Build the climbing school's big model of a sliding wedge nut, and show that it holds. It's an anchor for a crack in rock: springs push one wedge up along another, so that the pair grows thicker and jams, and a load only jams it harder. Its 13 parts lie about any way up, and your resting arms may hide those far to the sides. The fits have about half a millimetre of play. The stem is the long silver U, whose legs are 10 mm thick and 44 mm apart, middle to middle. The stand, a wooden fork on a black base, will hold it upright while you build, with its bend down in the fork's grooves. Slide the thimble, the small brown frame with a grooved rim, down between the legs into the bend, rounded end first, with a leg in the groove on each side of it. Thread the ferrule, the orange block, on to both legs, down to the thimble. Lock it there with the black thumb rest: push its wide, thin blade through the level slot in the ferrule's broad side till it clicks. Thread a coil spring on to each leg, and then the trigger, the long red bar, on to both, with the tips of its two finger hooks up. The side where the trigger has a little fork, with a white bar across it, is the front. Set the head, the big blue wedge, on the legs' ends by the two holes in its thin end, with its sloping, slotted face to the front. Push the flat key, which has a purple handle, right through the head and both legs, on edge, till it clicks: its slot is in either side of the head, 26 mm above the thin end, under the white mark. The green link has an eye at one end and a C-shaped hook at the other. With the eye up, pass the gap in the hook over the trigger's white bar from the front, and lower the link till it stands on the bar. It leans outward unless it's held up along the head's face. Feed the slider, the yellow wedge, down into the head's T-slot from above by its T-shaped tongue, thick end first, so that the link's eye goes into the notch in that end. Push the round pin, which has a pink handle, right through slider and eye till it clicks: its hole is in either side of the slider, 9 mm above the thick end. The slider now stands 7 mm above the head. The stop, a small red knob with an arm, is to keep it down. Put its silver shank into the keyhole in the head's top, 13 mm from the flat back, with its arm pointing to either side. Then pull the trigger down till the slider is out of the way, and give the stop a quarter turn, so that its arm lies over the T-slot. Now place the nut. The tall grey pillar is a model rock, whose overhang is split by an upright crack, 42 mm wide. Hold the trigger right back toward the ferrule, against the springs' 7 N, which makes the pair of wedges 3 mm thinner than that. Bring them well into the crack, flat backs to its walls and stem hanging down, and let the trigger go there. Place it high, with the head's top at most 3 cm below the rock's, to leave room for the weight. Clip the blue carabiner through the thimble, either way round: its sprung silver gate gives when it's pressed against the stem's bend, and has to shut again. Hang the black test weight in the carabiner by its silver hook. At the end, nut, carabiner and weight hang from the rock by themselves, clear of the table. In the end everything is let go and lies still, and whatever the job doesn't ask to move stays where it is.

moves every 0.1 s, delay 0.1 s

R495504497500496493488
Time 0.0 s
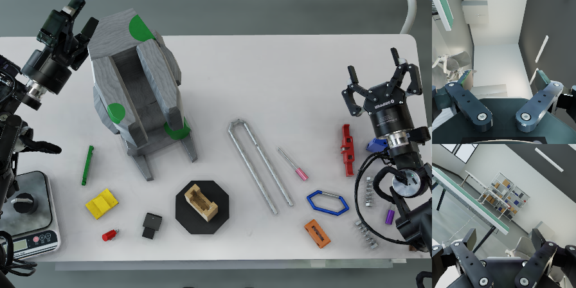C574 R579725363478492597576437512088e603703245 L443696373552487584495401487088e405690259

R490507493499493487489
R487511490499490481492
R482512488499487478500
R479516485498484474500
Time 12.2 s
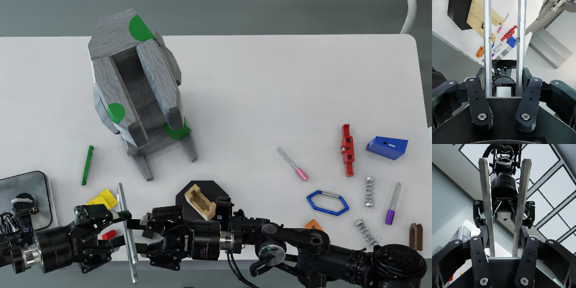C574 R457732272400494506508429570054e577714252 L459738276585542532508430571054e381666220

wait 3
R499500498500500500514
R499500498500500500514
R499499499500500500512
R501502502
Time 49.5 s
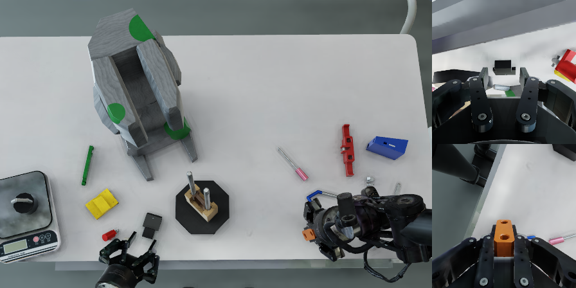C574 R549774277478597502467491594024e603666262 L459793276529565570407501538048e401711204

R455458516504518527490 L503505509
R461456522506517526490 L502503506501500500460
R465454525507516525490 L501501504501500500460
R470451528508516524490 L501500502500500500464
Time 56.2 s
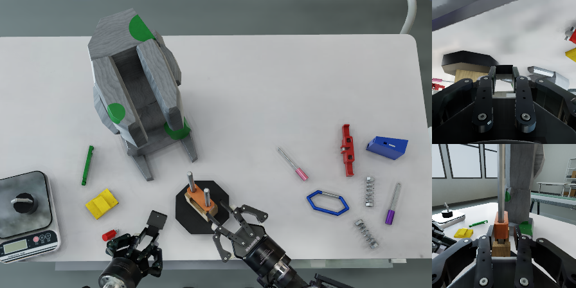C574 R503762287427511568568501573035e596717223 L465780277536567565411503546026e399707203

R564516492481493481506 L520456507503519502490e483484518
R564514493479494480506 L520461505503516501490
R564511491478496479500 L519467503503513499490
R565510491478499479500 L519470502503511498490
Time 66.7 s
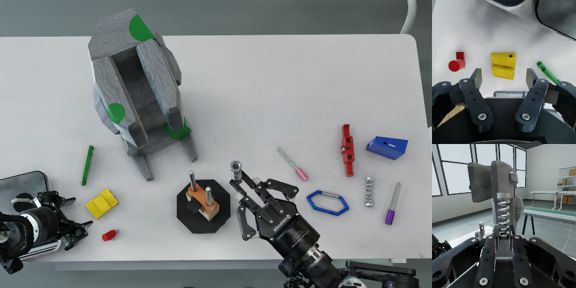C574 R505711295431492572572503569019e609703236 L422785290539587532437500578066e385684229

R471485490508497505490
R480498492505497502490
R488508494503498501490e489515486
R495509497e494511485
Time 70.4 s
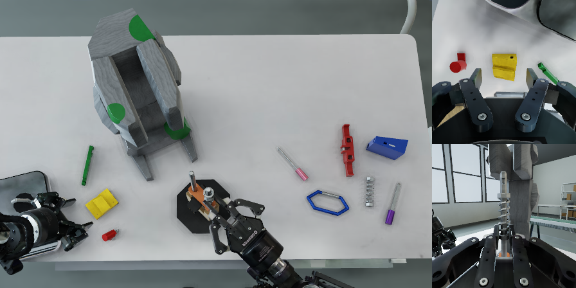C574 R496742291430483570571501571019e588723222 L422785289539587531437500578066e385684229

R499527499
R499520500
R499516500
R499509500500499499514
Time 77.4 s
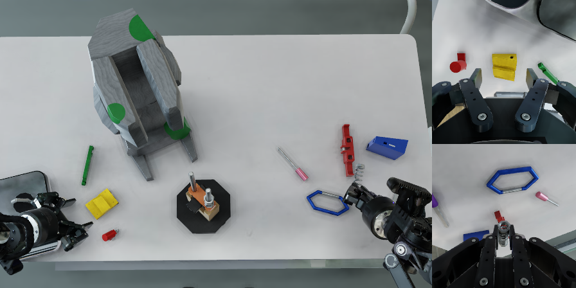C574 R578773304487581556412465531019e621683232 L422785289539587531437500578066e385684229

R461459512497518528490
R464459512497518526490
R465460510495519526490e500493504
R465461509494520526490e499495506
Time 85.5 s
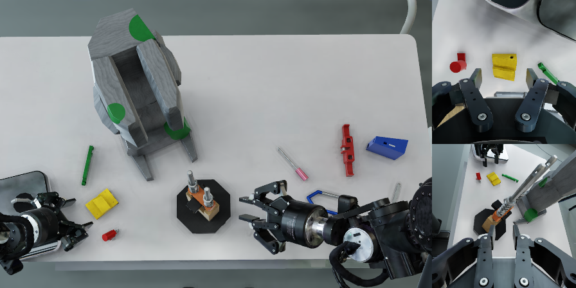C574 R518741286435571528490456589034e568635268 L422785289539587531437500578066e385684229

R548544506514481480500
R548542508514480479500e510522509
R549541509514479478500e516522507
R549536514514481479500
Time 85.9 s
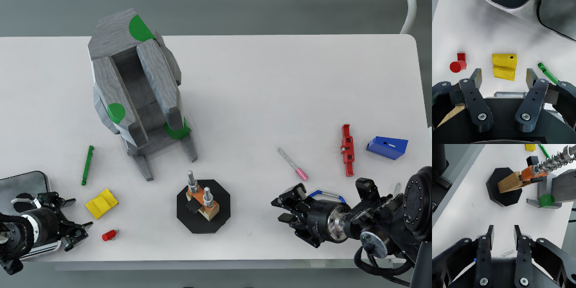C574 R538759289451583527450448570035e570643272 L422785289539587531437500578066e385684229

R551535515513480478500
R549531517512479478500e504520505
R548529519512479478500e508520504
R547524523512480478500
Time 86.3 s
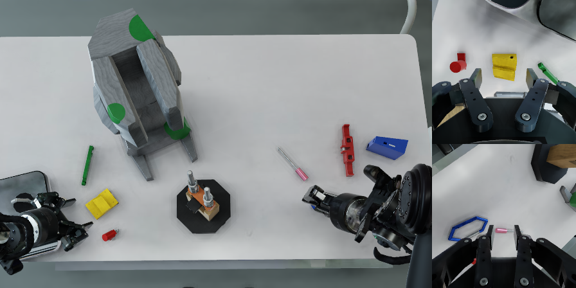C574 R558771296471590532418459540035e570651274 L422785289539587531437500578066e385684229

R546521522510480477500
R539516523508481479500e497516503
R535513523508482481500e501515502
R530508524508486483500
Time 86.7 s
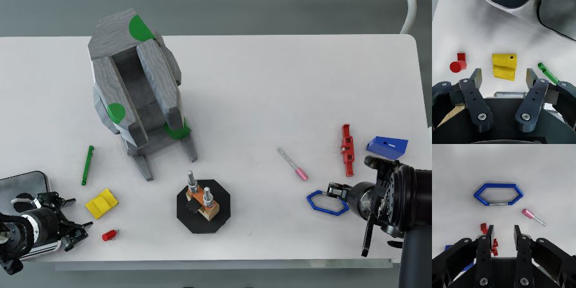C574 R576778305490592539402484511035e569658276 L422785289539587531437500578066e385684229

R527507521506487484500
R513514517503491491500
R505521513501496496500e508521500
R500516505e509513500
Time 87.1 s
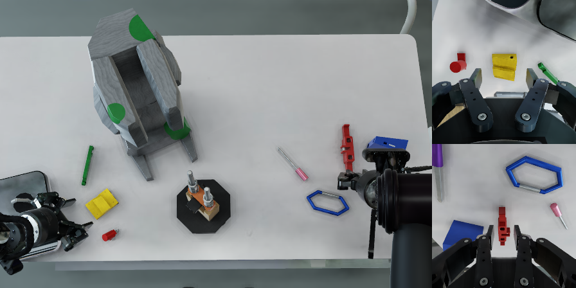C574 R583783313499590543400500497035e568664276 L422785289539587531437500578066e385684229

R500505502
hold
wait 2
R499507503
R500514506
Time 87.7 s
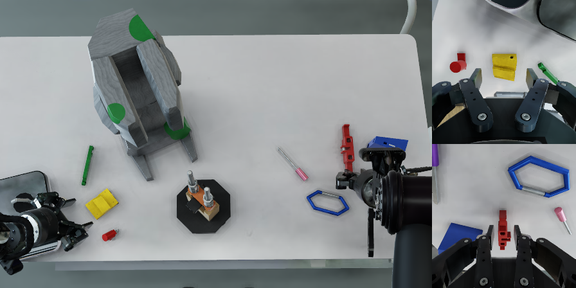C574 R583785314499590543400500498035e570668276 L422785289539587531437500578066e385684229

R500518506
R500518505
R499516505e509515497
R499515505e510514497
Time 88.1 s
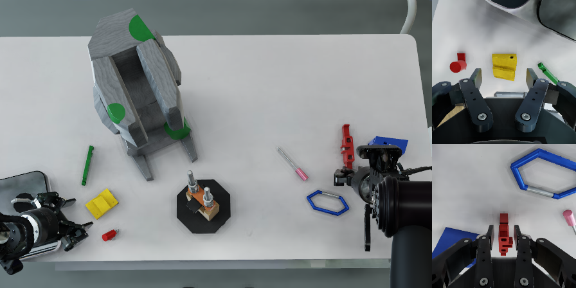C574 R583792316499590543400500497035e571674275 L422785289539587531437500578066e385684229

R500511504
R500509502
R499506501499501500465
R498504501499501500465
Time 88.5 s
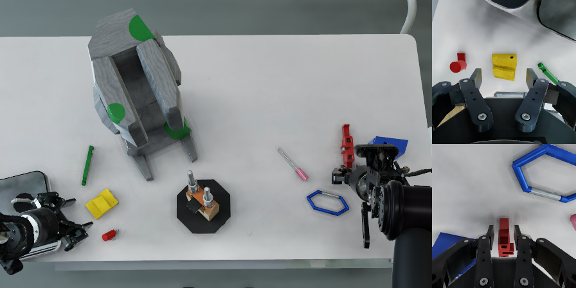C574 R584795318499591542400500499023e573677275 L422785289539587531437500578066e385684229

R498501500500500500477
R499501499500499500487e506500499
R499501499500500500487e506500499
R499501499500501501487
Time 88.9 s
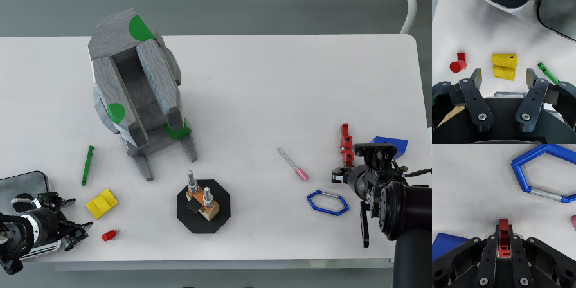C574 R584796318499590543400500499014e573678274 L422785289539587531437500578066e385684229

hold
hold
hold
hold
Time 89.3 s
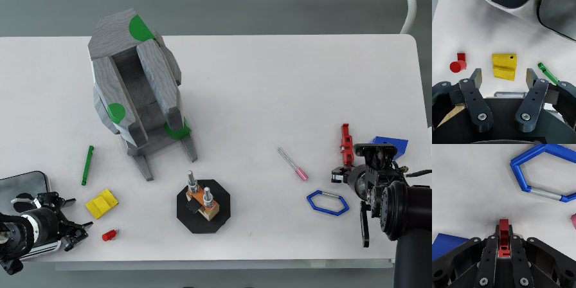C574 R584796318499590543400500499014e574678274 L422785289539587531437500578066e385684229

hold
hold
R500493499
R500485499
R500479503
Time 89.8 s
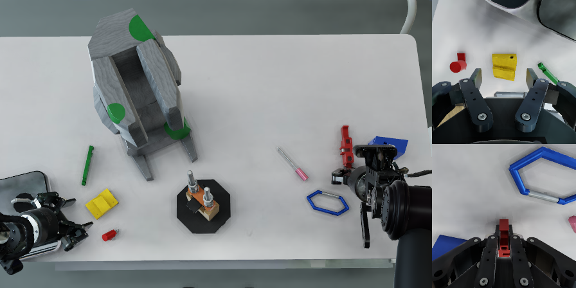C574 R583794316499591541400499499014e574676275 L422785289539587531437500578066e385684229

R500478506
R500486505
R501493505
R501497503
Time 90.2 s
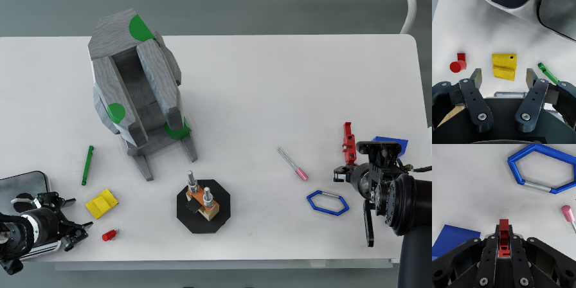C574 R583789317499591542400499499014e574671275 L422785289539587531437500578066e385684229

R501498503
R500498503
R501497503
R500498503
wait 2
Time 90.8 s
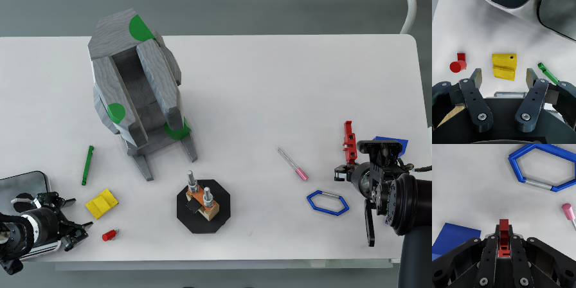C574 R583788318499591542400499499014e574670275 L422785289539587531437500578066e385684229

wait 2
R497497501e499497500
R486490503499501502490e498489501
R471479506498501504490e497477501
R455466509497500506490e497466500
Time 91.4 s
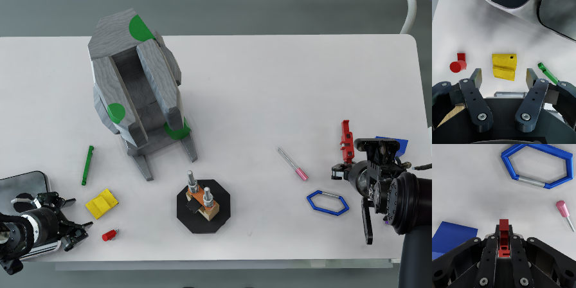C574 R578785319497591541400497500014e573665275 L422785289539587531437500578066e385684229

R441453508496498507490e496456497
R429441504496494508490e495449493
R420431497497489508490e494445487
R419424488498484506490e494444482
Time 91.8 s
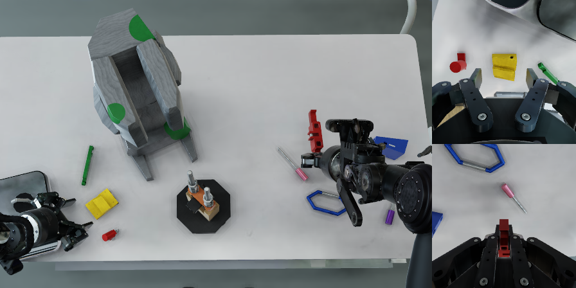C574 R551764319485593533401487492014e571647272 L422785289539587531437500578066e385684229

R422419478500479502490e495444476
R431419469502475499490e496447471
R442423462505473496490e497452467
R457432461507474493490e498458466
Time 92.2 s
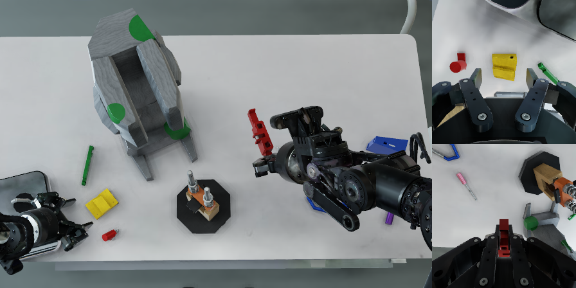C574 R523733307476593527409488460014e569627263 L422785289539587531437500578066e385684229

R469442463509475491490e498466467
R481454470510479491490e499473471
R489467478508484493490e500481477
R495481487505491495490e500489485
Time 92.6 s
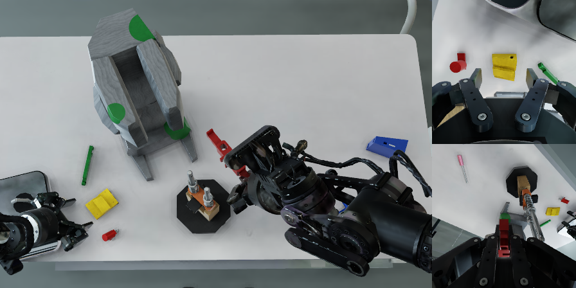C574 R513714294479593531424504435014e569616252 L422785289539587531437500578066e385684229

R499492495503496498490e500495494
R500498498
hold
hold
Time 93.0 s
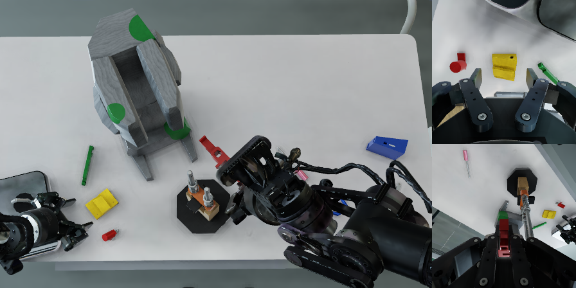C574 R513712293480592532427508432014e569614249 L422785289539587531437500578066e385684229

hold
R487495494500498503490e499500500
R463487482499495508490e498500500
R457484478499493509490e497500501
R477491488500496505490e498500501
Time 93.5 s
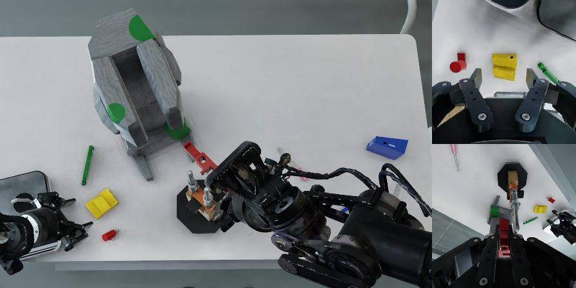C574 R502708287470591530431501428014e568614249 L422785289539587531437500578066e385684229

R495498497
hold
hold
hold
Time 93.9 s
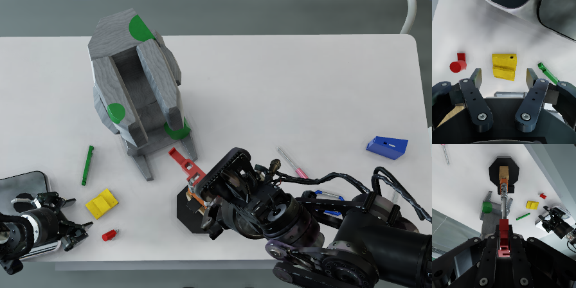C574 R501708286469590530431500428014e568614250 L422785289539587531437500578066e385684229

hold
R499503500
R499506500
R500508499
R501509499
R501507500
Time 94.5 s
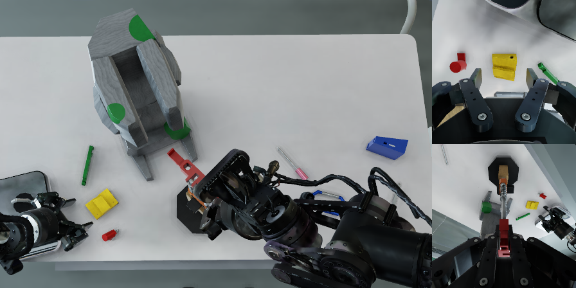C574 R500710286468590530431500428014e567615251 L422785289539587531437500578066e385684229

R501504500
R501502500
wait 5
R500502500499500499490
R500504500499500498490
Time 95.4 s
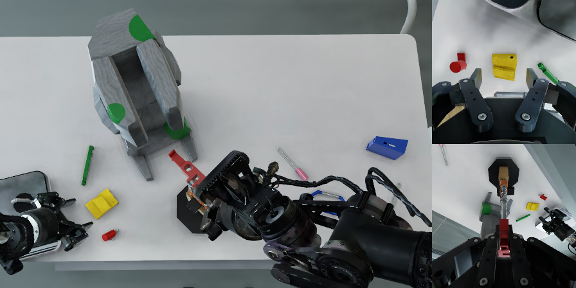C574 R501711286469590530431500428014e566615251 L422785289539587531437500578066e385684229

R500506501
R500507500
R500505500
R500505499
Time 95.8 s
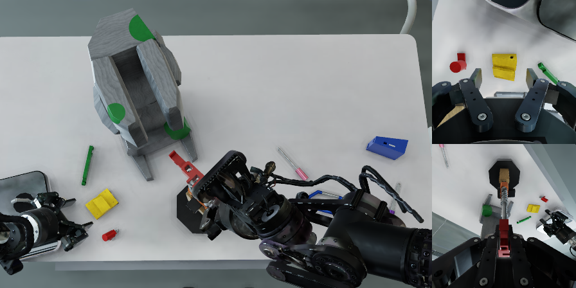C574 R501713286470591529431501428014e565616252 L422785289539587531437500578066e385684229

R500506500e493499499
R500505500e494499498
R500505500
R499506499
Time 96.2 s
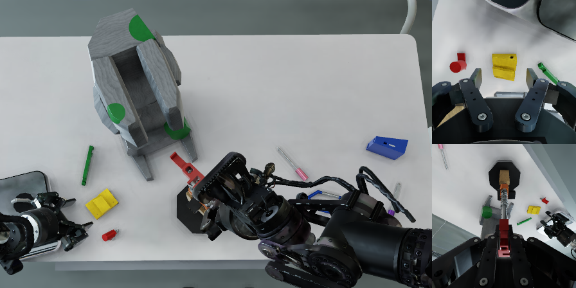C574 R501715287470591530431501428014e563616253 L422785289539587531437500578066e385684229

R500505498
R500505499
R500506500
R500506499
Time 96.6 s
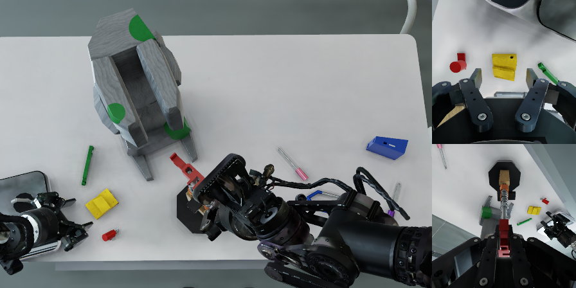C574 R501718287470591530431501428014e563617253 L422785289539587531437500578066e385684229

R500503499
hold
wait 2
R499510500
R499521500
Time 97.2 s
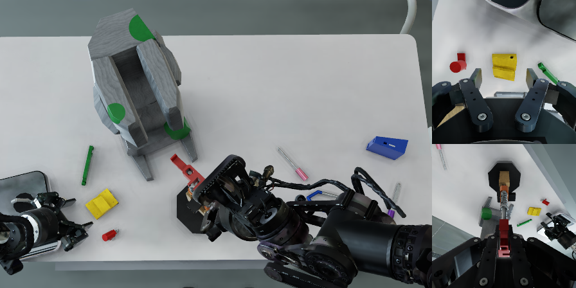C574 R500719287470591530431501428014e561618255 L422785289539587531437500578066e385684229

R501528498
R501528498
R501525498
R501522499
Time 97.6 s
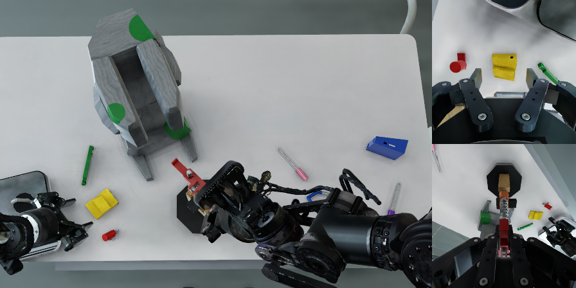C574 R500730287470591530431501428014e558623260 L422785289539587531437500578066e385684229

R500516499
R500512499
R500507500500500500514e502509507
R500504499500500500512e504507506
